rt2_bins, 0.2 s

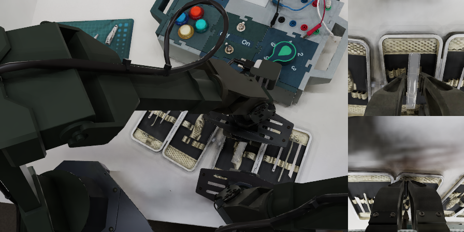R 74 -1 16, 29 1 -96, 22 97 8, 0. L 158 -9 30, -5 1 -100, -35 -94 1, 13. Camera -4 -1 712, 28 19 -94, 5 -98 -18

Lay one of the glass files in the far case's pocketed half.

0 128 128 128 128 128 128 255 128 129 127 128 128 128 223
